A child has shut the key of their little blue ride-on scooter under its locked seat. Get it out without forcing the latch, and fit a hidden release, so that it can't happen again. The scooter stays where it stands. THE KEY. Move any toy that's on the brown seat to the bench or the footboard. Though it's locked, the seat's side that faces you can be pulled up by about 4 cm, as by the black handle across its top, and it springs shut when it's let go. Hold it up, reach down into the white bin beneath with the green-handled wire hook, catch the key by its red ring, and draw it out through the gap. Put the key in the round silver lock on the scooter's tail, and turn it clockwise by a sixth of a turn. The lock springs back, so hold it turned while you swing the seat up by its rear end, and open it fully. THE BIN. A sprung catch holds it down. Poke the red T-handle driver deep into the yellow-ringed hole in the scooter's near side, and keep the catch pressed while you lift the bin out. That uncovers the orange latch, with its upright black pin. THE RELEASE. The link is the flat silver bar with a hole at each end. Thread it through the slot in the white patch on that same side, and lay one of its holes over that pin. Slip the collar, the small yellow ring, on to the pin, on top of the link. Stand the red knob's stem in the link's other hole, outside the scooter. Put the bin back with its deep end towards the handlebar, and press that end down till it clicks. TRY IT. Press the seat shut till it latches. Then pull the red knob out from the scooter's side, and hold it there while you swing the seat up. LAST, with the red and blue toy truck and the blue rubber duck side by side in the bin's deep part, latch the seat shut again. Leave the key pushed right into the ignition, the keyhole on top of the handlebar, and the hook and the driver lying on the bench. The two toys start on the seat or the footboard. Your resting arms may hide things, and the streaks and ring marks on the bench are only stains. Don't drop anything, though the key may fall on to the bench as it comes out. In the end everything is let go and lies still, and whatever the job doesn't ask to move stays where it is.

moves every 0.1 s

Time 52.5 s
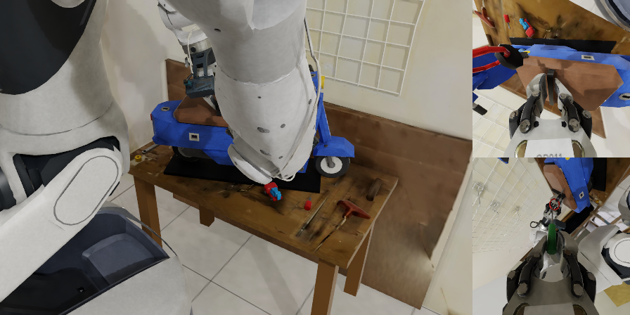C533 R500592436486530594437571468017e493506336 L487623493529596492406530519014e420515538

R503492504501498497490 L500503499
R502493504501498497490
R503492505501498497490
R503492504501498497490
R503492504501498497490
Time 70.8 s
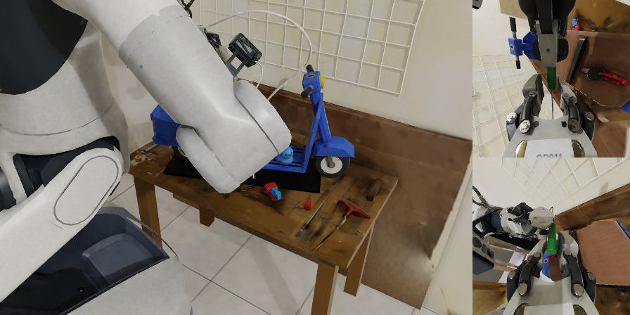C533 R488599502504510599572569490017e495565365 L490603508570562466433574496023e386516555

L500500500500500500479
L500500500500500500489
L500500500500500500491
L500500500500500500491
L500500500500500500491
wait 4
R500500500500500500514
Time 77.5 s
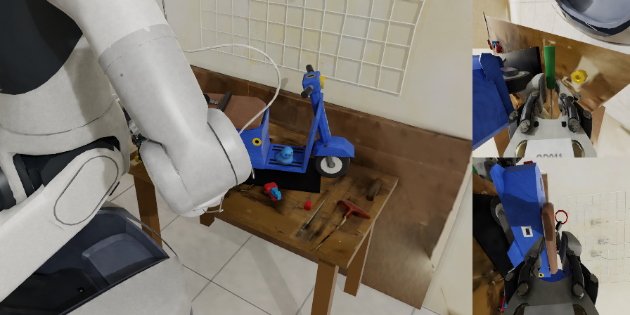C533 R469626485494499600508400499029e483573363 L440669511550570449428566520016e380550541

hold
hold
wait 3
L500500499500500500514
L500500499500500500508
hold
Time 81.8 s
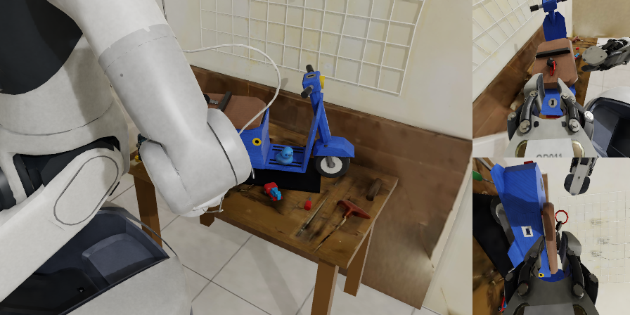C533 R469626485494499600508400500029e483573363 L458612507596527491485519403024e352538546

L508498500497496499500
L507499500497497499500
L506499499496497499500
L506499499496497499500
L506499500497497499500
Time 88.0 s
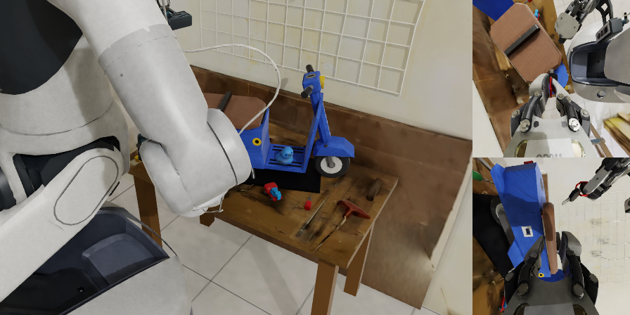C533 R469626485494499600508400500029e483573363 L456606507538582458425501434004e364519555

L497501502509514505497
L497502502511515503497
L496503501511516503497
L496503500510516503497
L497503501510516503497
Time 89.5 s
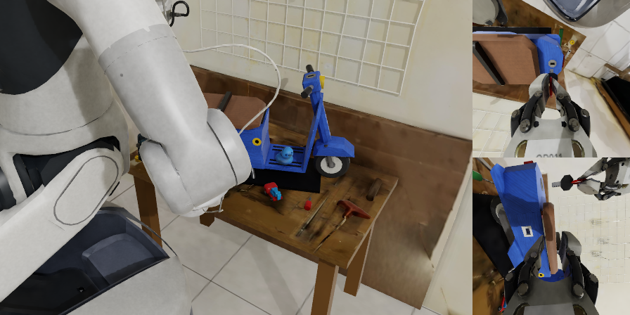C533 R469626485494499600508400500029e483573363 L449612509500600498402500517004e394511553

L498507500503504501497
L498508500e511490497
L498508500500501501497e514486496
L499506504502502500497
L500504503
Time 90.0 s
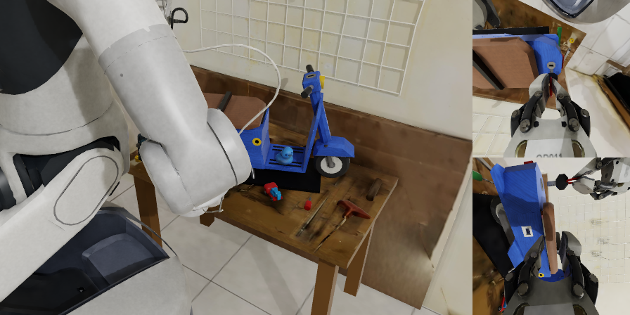C533 R469626485494499600508400500029e483573363 L448615509500600500402500521004e398508552

L500502500e504497498
Le504497498
hold
hold
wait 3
L500503499498499500497
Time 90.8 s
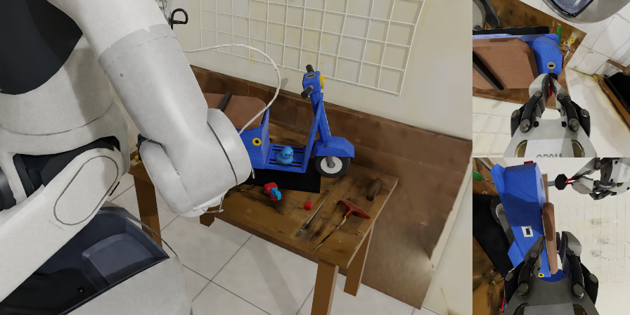C533 R469626485494499600508400500029e483573363 L448615509500600500402500521004e399507551

L500506498497499499497
L499505500
L498504500e506491497
L499505500e510488496
L499506503
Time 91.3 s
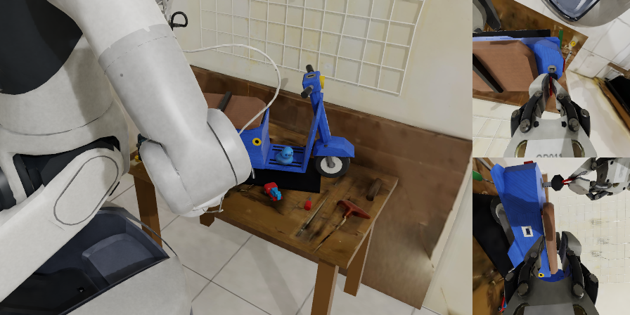C533 R469626485494499600508400500029e483573363 L448618509501600497402501520004e401506551

L499506502
L499504500
L499503500e503497499
Le503496499
hold
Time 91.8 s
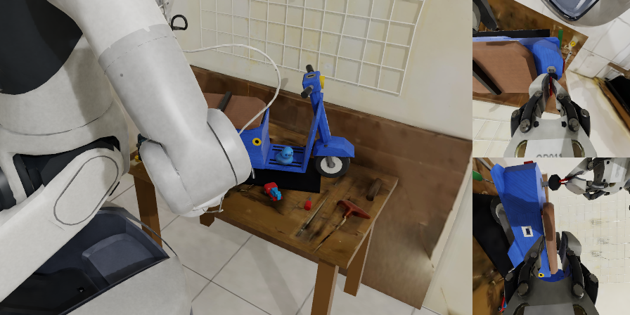C533 R469626485494499600508400500029e483573363 L448619509501600497402501520004e402505550

hold
hold
R500500500500500500516 L500503501
R500500500500500500516 L500507501
R500500500500500500509 L500510501
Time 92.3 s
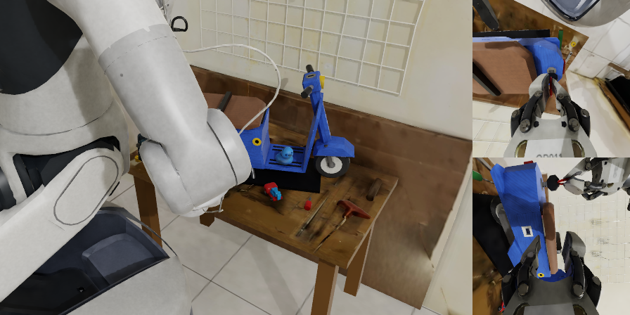C533 R469626485494499600508400500043e483573363 L448620509501600497402501520004e403505550

L500511501
R500500504 L499507501500508500497e508496496
R501499508 L498503501500516500497e509489495
R502498510 L498500502500519500497
R503498510 L498500502500519500497
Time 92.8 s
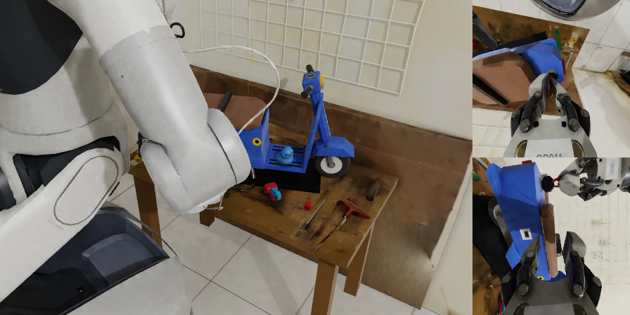C533 R468626488493499600508400500044e483574365 L448623509500600496409501542004e406503548

R503499509 L498499501501517500497
R503499508 L499499501501515500497e513485492
R503499506 L499500501500512500497e513484491
R502499504e495502500 L499500502500514500497
R502500502e495502498 L499499502500518500497
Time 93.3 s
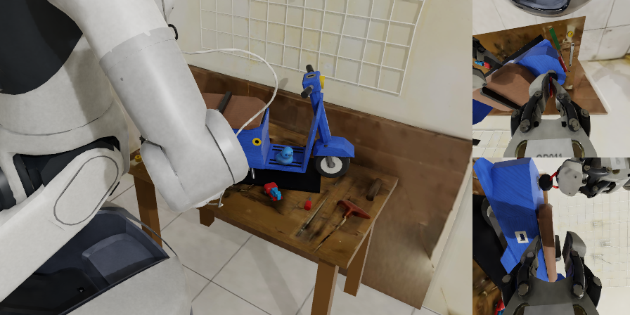C533 R469625491493499600508400500044e482575366 L447623510499600497425501566004e411498545

L499499502501519500497
L499500502501519500497
L499500502500519500497
L499500503500519500497
L499499503500519500497
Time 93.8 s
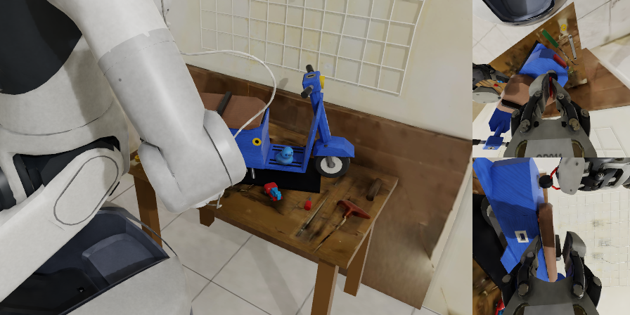C533 R470626491494499600508400500044e482575366 L446623511498600497450501586004e415493541

L500499502500519499497
L500500502501519499497
L500500502501519500497
L500499502500511500497
L501499501
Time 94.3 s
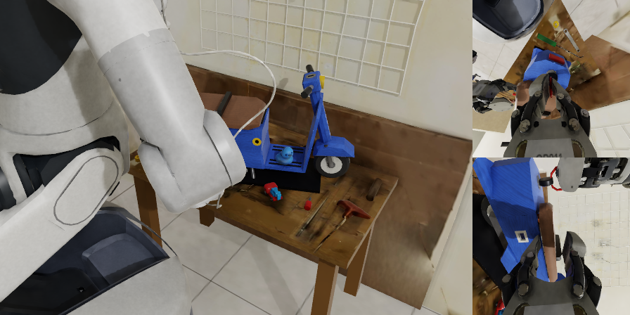C533 R470626491494499600508400500044e482575366 L446623511497600498478501598004e419489537

hold
hold
R501492500499500504500
R502485500499500508500
R504480501500500509500
R505479502500500509500
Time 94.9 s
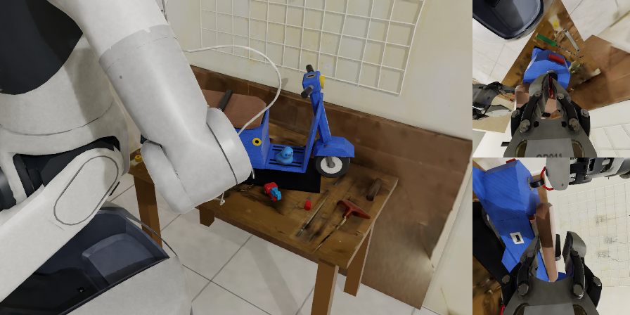C533 R470621491494501600520402503045e484573364 L446623512497600498478501598004e419489537

R507477506501500510500
R509475510501500512500
R513470508501500515500
R515466503501500517500
R518467501500500517500
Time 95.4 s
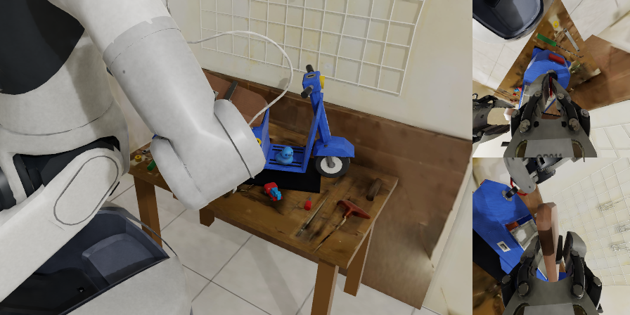C533 R474610492492502600547412505045e488569361 L446623512497600498479501598004e419489537

R519469500500501516500
R521470500500501516500
R523472499500501517500
R525473499500501516500
R526475498500501516500
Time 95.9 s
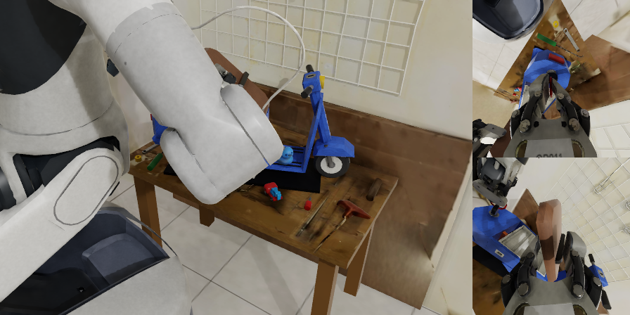C533 R484599491492502600574433507045e492562356 L446623512497600498479501598004e419489537

R528477498500501516500
R528479498500501516500
R530481497500501516500e502493494
R530483497499501517500e502493495
R532486496499502517500
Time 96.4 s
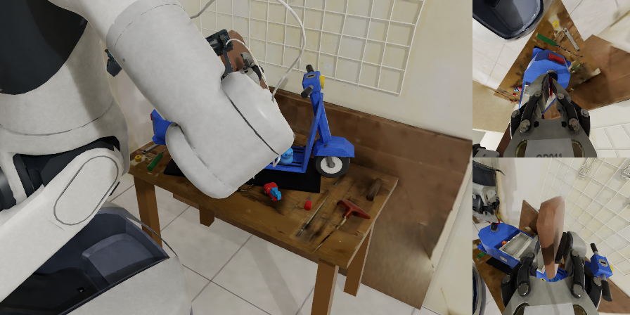C533 R497591489492502600592462508045e494558354 L446623512497600498479501598004e419489537

R532488496500501516500
R533491496500501516500
R534493495499501516500
R531495495498501515500
R527497496499501512500
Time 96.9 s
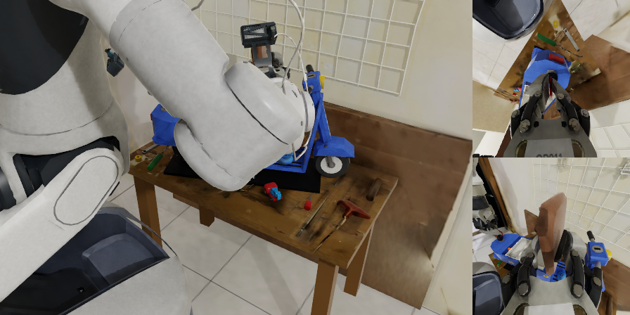C533 R510588486491502600599492509045e496555354 L446623512497600498479501598004e419489537

R522499497499501509500
R514499498499501505500
R511500499500501504500
R512500499500501505500
R512501499499501505500
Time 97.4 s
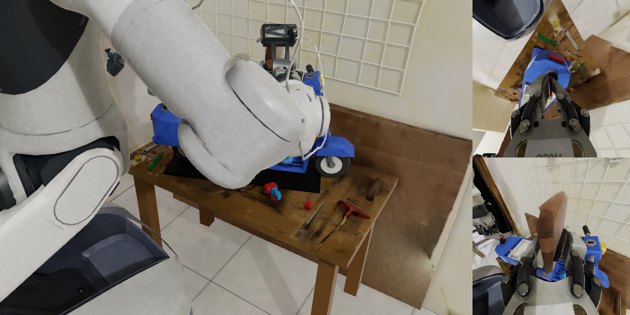C533 R517588485491502600600504509045e497555354 L446623512497600498479501598004e419489537

R510500499499501504500
R510500499500501504500
R510500499500500504500
R510500499500500504500
R508500499
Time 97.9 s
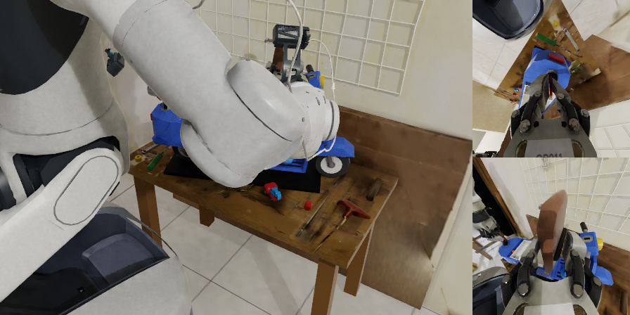C533 R520589485491502600599511509045e497555355 L446623512497600498479501598004e419489537

R505499500
R503499500
R502499500
R502499500
R503499500
R503499500
R502499500
R502499500
R503499500
R503499500
R502499500
R502499500
R503499500
R504499485 L500501499500494500497
R505499471 L500501499500489500497
R506501463 L500501499500488500497
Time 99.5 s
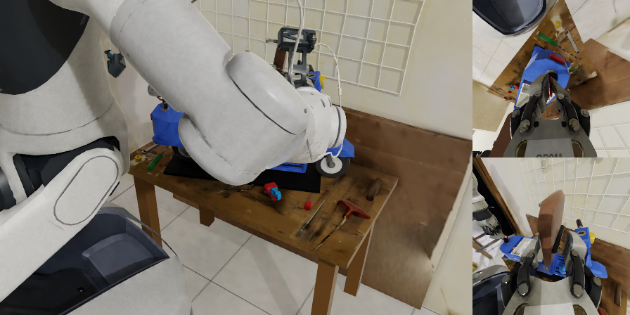C533 R522588477492501600599511508045e497551351 L446623511498600498468501595004e418490538

R501501478 L500501499500493500497
R503506479495502501500 L500501499500491500497
R506508472493503502500 L500501499500485500497
R505507477494502501500 L500501499500489500497
R505510482491503501500 L500501499500488500497
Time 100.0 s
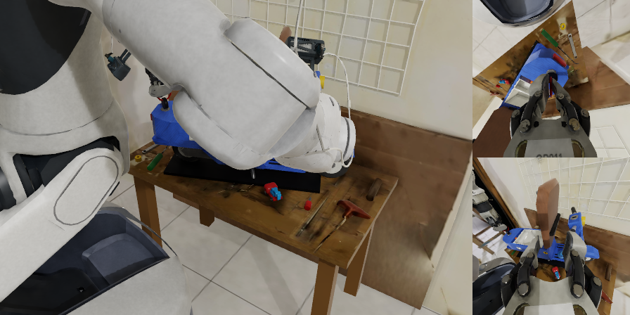C533 R525591465495510599599514503045e498541345 L446623511498600497450501587004e415493541

R507514482485506503500 L500501499500483500497
R509518480482507503500 L501501498500481500497
R507519480483506503500 L501501498500481500497
R508520480483506503500 L501501499500482500497
R508520481483506504500 L501501499500482500497
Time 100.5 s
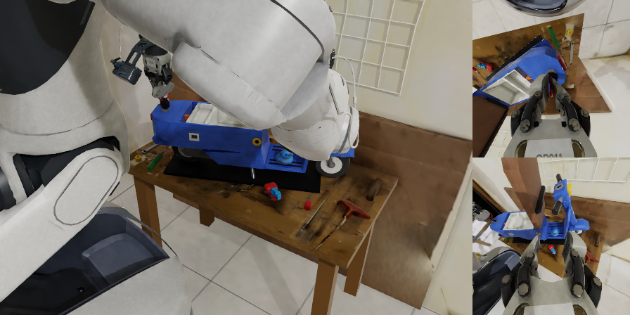C533 R531601455506539592597518485045e499529341 L447623510499600497423501564004e411498545

R509519482483506504500 L501501499500481500497
R510519484483506503500 L501501499500481500497
R511518487483506502500 L501501499500482500497e498503502
R511518488483507503500 L501501499500482500497e500501500
R512520490484507503500 L501501500500482500497
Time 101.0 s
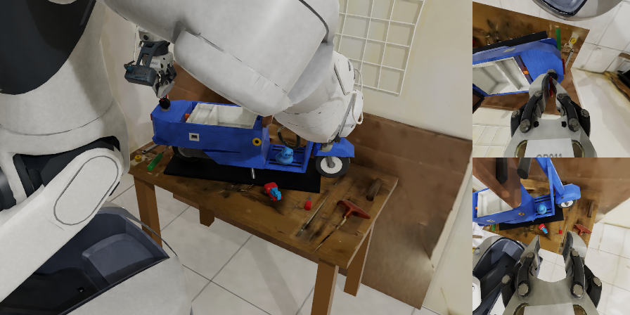C533 R536614446513568572593517467045e499527341 L448623509500600497406501533004e408501547

R512522492485506503500 L501501500500482500497
R515525493484507503500 L500501500500489500497
R517526495484507502500
R516526499485507503500 L499502500
R516528500484508503500 L499502500
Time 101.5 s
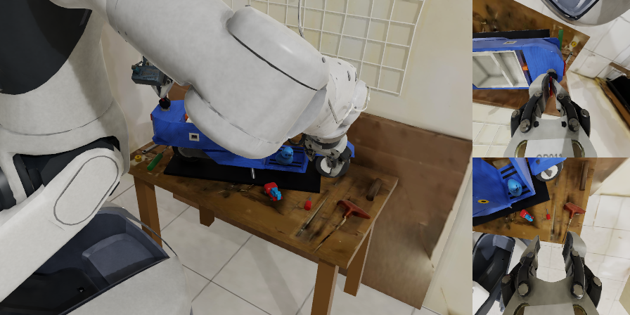C533 R543629442516588546587509452045e500542348 L448622509501600497402501521004e407502547

R516529500484508503500e501540529 L499502500
R514529500484507504500e502537534 L499502500
R516528501484508503500
R517529501484507503500
R513528500485506503500
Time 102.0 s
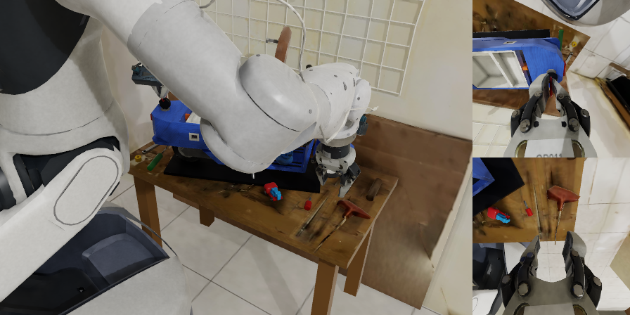C533 R551645441514598515580497441045e502558365 L448623509501600497402501521004e407502548

R512523499487506502500
R509518500490505502500
R506509500495503501500
R505508499495502501500
R505509498494502501500
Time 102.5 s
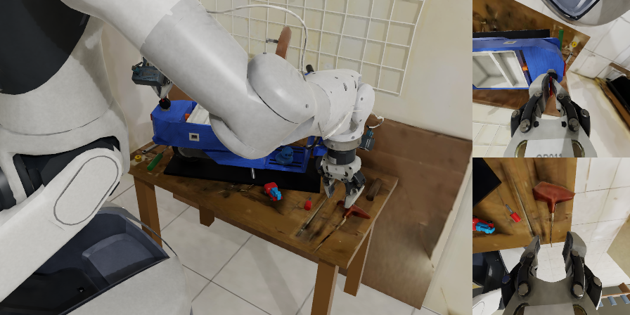C533 R555653440512599500576490436045e504562378 L448623509501600497402501521004e407502548

R504509500495502501500
R504507499495502501500
R503506499496502501500
R503506500497502501500
R503506499496501501500
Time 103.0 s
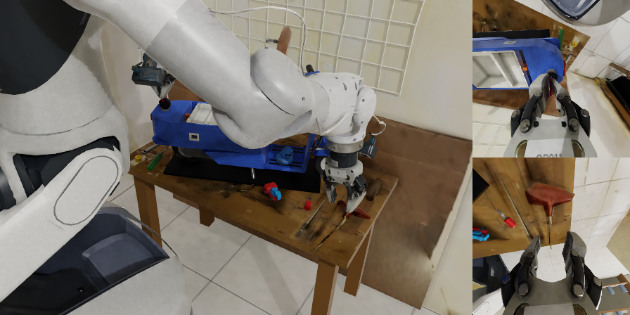C533 R556657440510599492575487435045e504563386 L448623509501600497402501521004e407502548

R503506499496501501500
R502503500
hold
hold
hold
hold
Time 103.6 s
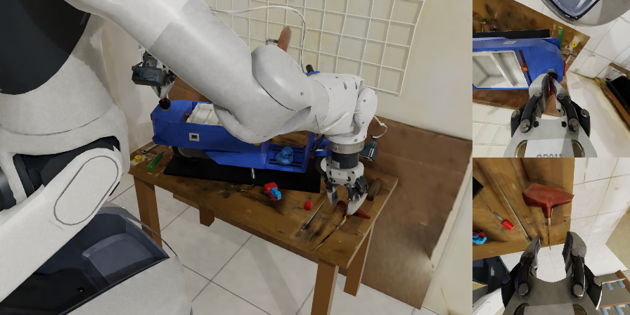C533 R557658440510599489574486434045e504563390 L448623509501600497402501521004e407502548

R499510498499500500479
R497518496500501500479
R496519495500501500487
R497516496
R498513498
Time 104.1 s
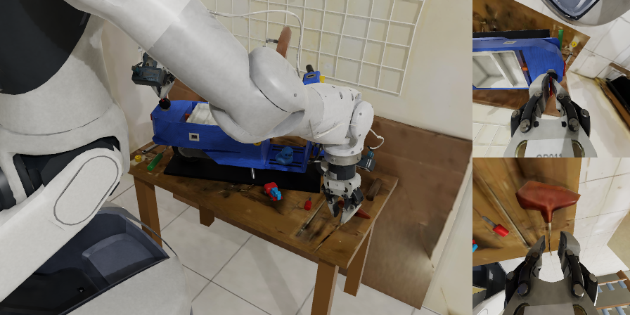C533 R556665439510599489574485434024e503565392 L448623509501600497402501521004e407502548

R499511499
R500507499
R500505500
R501506500
R500507500
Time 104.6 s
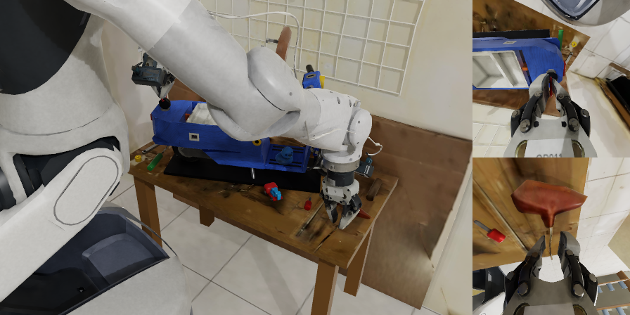C533 R556669438510599489574486434024e502566395 L448623509501600497402501521004e407502548

R500507500
R500506500
R500503500
hold
hold
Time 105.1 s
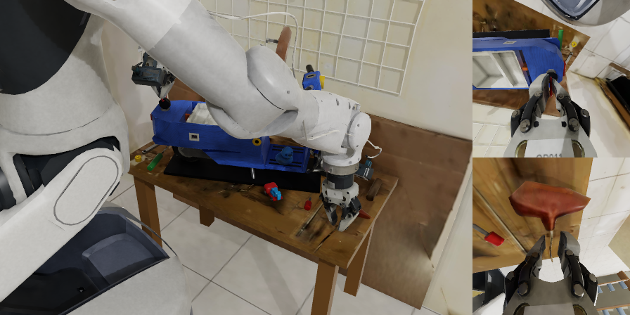C533 R556671439510599489573486434024e502566397 L448623509501600497402501521004e407502548

hold
R500501499500500500476 L500499500500500500521
R500501499500500500476 L500499500500500500521
R500501500500500500489 L500500500499500500515
hold
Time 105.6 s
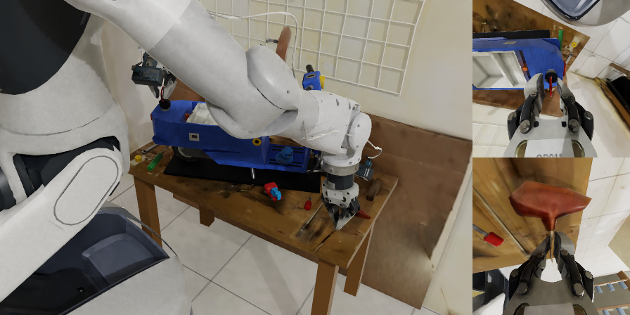C533 R556671438510599489573485434005e502566397 L448623509501600497402501521023e407502548

hold
hold
hold
L499485499
L500471499
R499488500 L505471499
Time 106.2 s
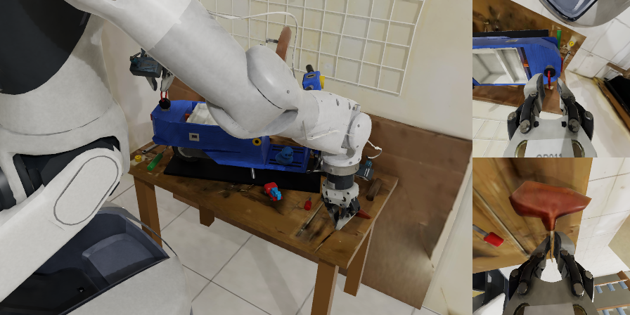C533 R556670438509599489573485434005e502566396 L448616509500600497402501520023e406499548

R499475500 L507477500
R496473500501498500496 L519488498
R490478501502496501496 L533495497
R486483500501495502496 L538499496
R479484499502493502496 L536504496e528503482
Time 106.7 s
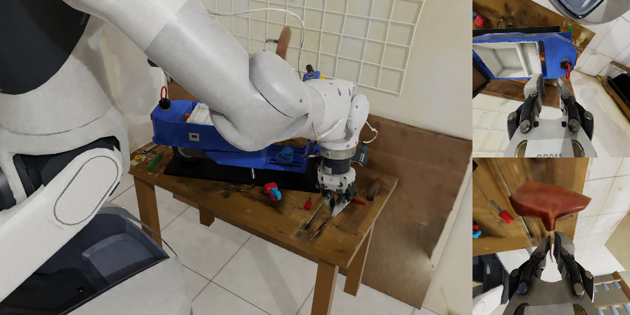C533 R551660438508599490578487438005e503564385 L460612508500600496402501521023e411497544

R472485499503491503496 L536508495e530504480
R470487498502490503496 L534509498
R470487499502490503496 L529517497502500500500
R468487499502490503496 L526524495502500501500
R469487497502490503496 L522526494502501501500
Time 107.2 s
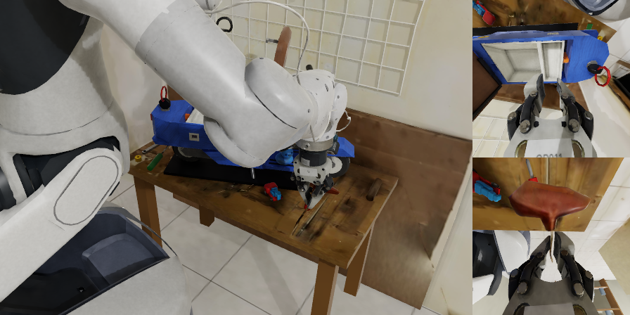C533 R535653438504600495588494452005e502561372 L475620507500600499402500521023e424503535

R467487497502489504496 L517520496e519512480
R466486497502489504496e503486481 L511515496e516506482
R469487498502490503496e504486484 L508511500
R485492498501473501496 L505506500
R496497500500457500496 L501503499
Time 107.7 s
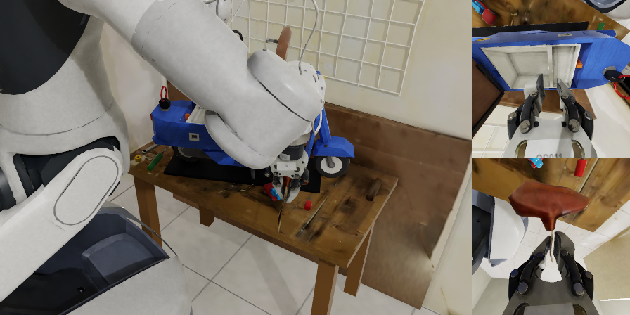C533 R522648436500600498598500479005e503556365 L480626506500600500402500521023e429507529

R501498500500454499496 Le506494492
R501498501500453500496 Le507492491
R501498499500453500496 L501498502
R501498499500453500496
R501499499500453500496
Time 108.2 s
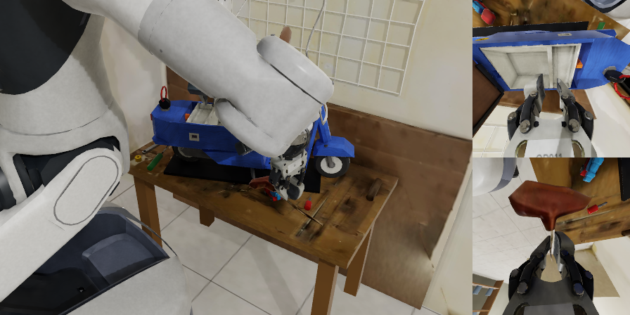C533 R522648436502600500571499571005e507551366 L480627506500600500402500521023e431505527

R500499500500454500496 L500499498
R500498499500454500496 L500499498e505495493
R504497496499453499496 Le506494491
R504497495498450499496e521463519
R501498496498447499496e517466520
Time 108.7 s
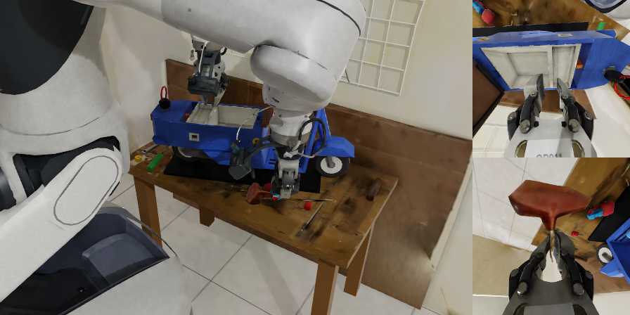C533 R522649436501600502505498600005e515539372 L480626506500600500402500521023e432503525

R502498496499445499496e514468521
R501498495498446500496
R501498495498450500496
R502498498499452499496 Le504497494
R489494504499467498496 Le504497493
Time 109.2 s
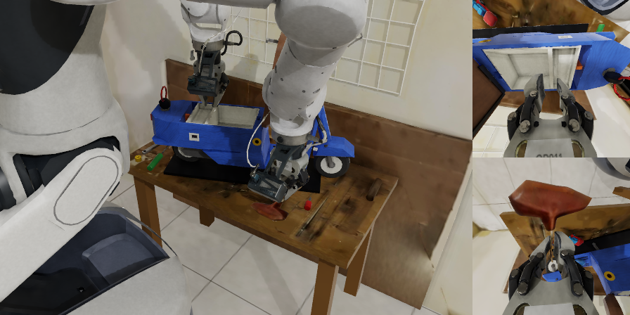C533 R522648435501600502418500557005e521525383 L480626505500600499402500521023e433502524

R474490511500480499496
R475492511501488500496e503485518
R476492511501489499496e503483523
R475490511500486498496
R477491510500488500496
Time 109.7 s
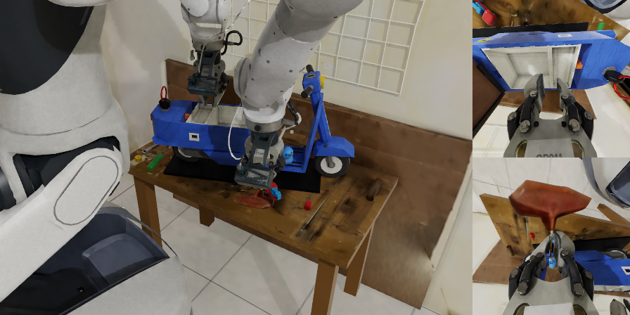C533 R510644441503600503406502535005e522519392 L480626505500600500402500522023e433502524

R481493509500490500496
R483494510501491499496e499485526
R483494509501492500496e498483529
R489495506500493499496 Le503499495
R493497507500497499496 Le503498495
